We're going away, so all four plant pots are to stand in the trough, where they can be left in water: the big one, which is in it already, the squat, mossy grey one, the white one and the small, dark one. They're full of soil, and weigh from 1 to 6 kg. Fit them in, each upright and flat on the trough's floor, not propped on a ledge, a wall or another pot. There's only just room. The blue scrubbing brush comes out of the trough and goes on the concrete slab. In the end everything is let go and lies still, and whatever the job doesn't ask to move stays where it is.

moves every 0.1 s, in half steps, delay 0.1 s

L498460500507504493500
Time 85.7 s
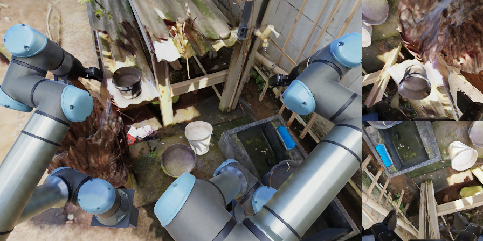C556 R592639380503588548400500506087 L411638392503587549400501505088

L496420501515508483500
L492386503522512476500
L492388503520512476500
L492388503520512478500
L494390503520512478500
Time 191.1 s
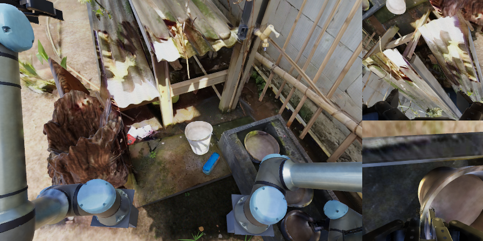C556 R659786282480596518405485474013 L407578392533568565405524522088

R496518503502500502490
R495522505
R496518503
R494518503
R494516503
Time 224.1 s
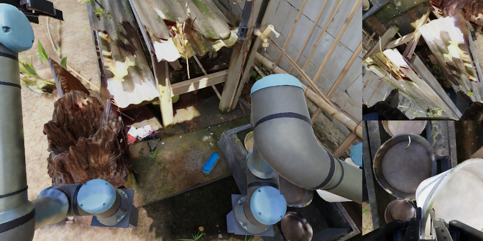C556 R664709309498600507598501520013 L407578392533568565405524522088

R517510472500508500490
R517510472500508500490
R519508472500508498490
R515510471500510498490
R517510470500510498490
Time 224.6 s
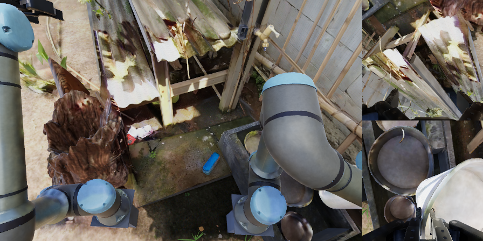C556 R667711303498600508599501514013 L407578392533568565405524522088

R511506482500506498490
R511510484
R510516486500504498490
R511524480
R509524480500506500490
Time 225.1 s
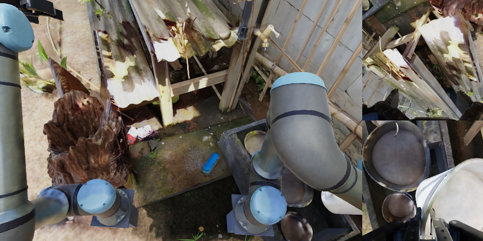C556 R669715299498600508600501510013 L407578392533568565405524522088

R511524480
R509524480500504498490
R511524480500504498490
R511522480500506498490
R508516486
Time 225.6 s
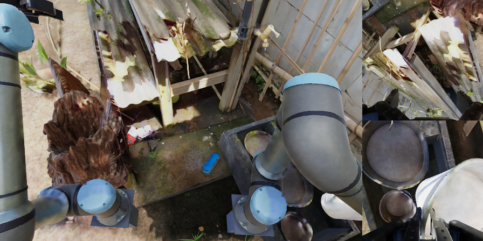C556 R671721294499600508600501506013 L407578392533568565405524522088

R504516491
R503516495
R503522495
R503520495
R503518493
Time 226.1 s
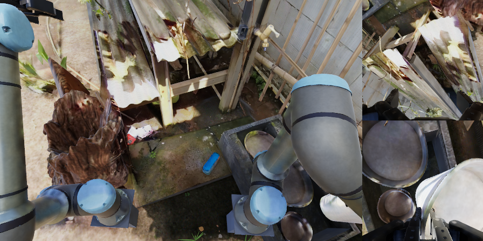C556 R671726293499600508600501505013 L407578392533568565405524522088

R503514493
R501512496500502500490
R503512495
R503510495
R503510495
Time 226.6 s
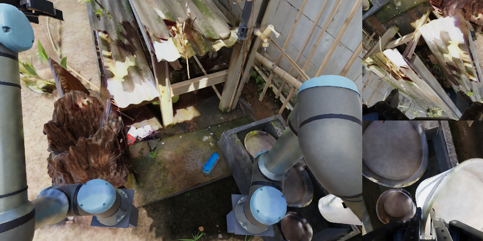C556 R671729292498600508600501505013 L407578392533568565405524522088

R504508497
R502508498
R504506497
R501506496
R503504495
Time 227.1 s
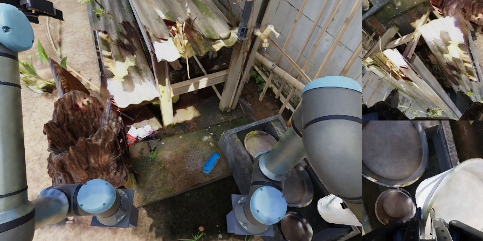C556 R671731292498600508600501505013 L407578392533568565405524522088

R503504495
R504504497
R504504497
R502504498
R504504497
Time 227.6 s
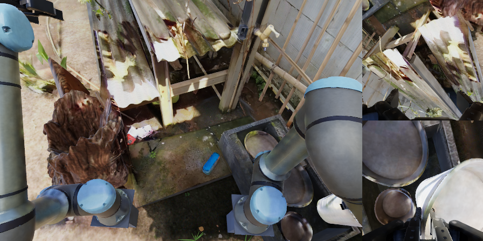C556 R671732292498600508600501505013 L407578392533568565405524522088

R502504498
R504504497
R502502498
R504504497500502498490
R504504497
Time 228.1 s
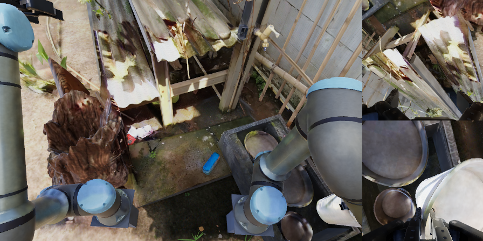C556 R671733291498600508600501504013 L407578392533568565405524522088

R504502497
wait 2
R504496499
R504496499
R504496499
R504496499
R504496499
R504502497
R502508498
R502514498
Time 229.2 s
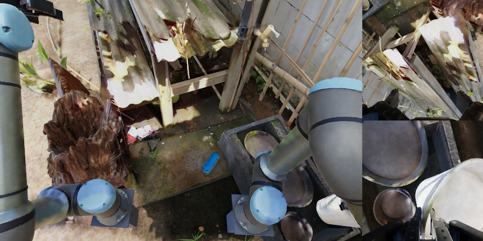C556 R671734291499600508600500504013 L407578392533568565405524522088

R498518500
R498524500
R498530500
R496534501
R498534500
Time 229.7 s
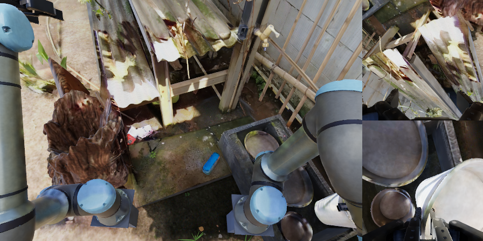C556 R671740291499600508600500504013 L407578392533568565405524522088

R496524501
R498524502
R496524503
R496534503
R495534505
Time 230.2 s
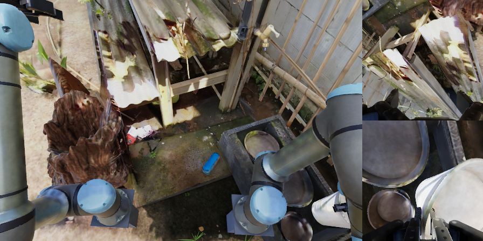C556 R670746291499600508600500504013 L407578392533568565405524522088

R495534505500502500490
R495532505
R495534505
R497526505
R494526503
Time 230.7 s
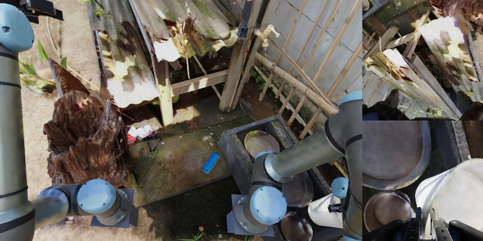C556 R669753292499600508600501503013 L407578392533568565405524522088

R494526501
R494534499
R494534499
R494534499
R492532499
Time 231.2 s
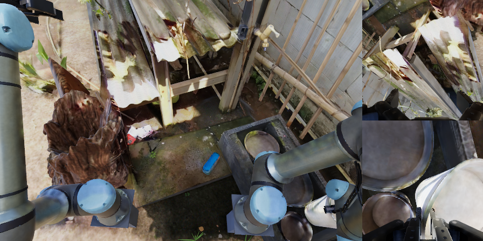C556 R668760292499600508600500503013 L407578392533568565405524522088

R492532499
R492532499
R494522501
R494520501
R496518501
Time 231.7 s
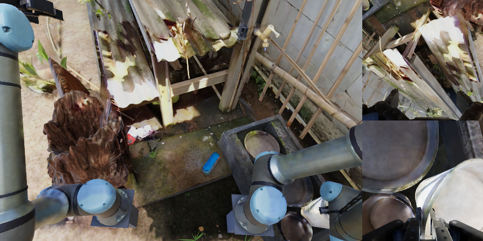C556 R666765292499600508600500503013 L407578392533568565405524522088

R494522501
R494520499502500502490
R496520499
R496520501505500503490
R498516502
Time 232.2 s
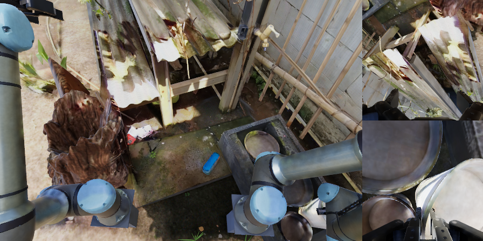C556 R665770292498600509600501503013 L407578392533568565405524522088

R498514500503500504490
R496512501
R498512500503500504490
R496512501
R496510501504500501490
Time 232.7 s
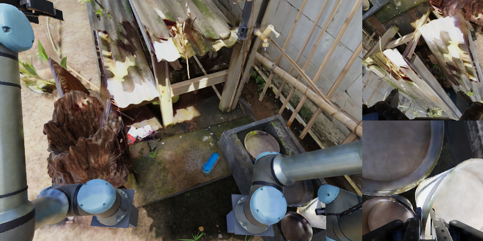C556 R665772292496599511600503503013 L407578392533568565405524522088

R496510501
R498508500
R498508500502500502490
R498506500
R498506500
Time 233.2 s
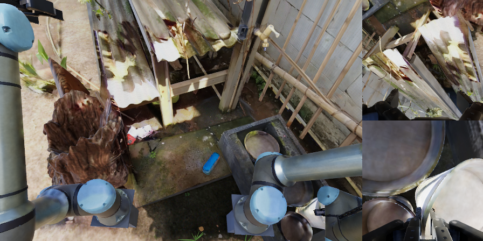C556 R665774292496599513600504502013 L407578392533568565405524522088

R496508501
R498506500500500502490
R498506500
R498506500503500504490
R496508503
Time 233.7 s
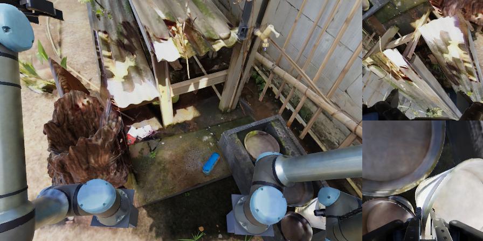C556 R665775292495599513600505502013 L407578392533568565405524522088

R496508503
R496508503
R498506500
R496506501
R498504500
